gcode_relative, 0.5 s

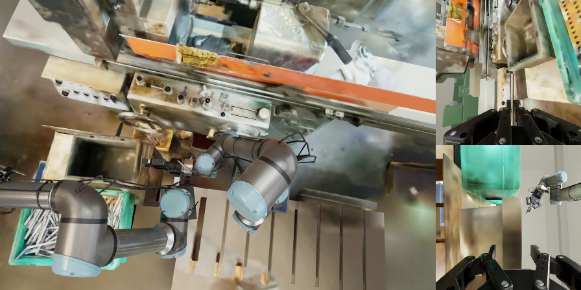R 194 330 126, 23 97 0, 1 0 100, 69. L 191 795 277, 75 -41 -52, -49 19 -85, 9. Camera -51 117 1288, 24 -10 -97, -13 -99 7

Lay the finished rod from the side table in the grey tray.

T1 G91 G1 X-0.4 Y-5.3 Z-0.2 A0.0 B0.0 C0.0 S68.4
T2 G91 G1 X0.0 Y0.0 Z0.0 A0.0 B0.0 C0.0 S0.1
